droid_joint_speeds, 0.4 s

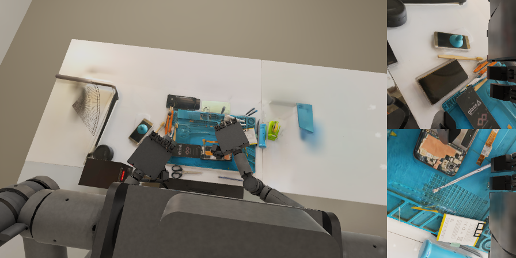R joints 100 -110 37 34 -107 -35 -79, 330 -80 35, -16 -27 -95, -94 34 6, 71, tips -106 -35 153, -140 -108 148, -121 -131 149, -51 -80 42, -35 -101 41. L joints -25 -99 -73 112 -141 -32 11, 209 220 151, 7 26 -96, 96 23 13, 76, tips -107 43 150, -142 125 146, -117 143 148, -47 84 40, -29 104 40. Camera 87 50 1035, 29 4 -96, 14 -99 0

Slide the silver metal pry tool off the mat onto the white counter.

[-0.17, 0.16, 0.02, 0.28, -0.01, 0.03, -0.08, 0.57, 0.000, 0.000, 0.000, 0.000, 0.000, 0.000, 0.000, 0.000, 0.000, 0.000, 0.000, 0.000, 0.000, 0.000, 0.000, 0.00, 0.00, 0.00, 0.00, 0.00, 0.00, 0.00, 0.55, 0.000, 0.000, 0.000, 0.000, 0.000, 0.000, 0.000, 0.000, 0.000, 0.000, 0.000, 0.000, 0.000, 0.000, 0.000]
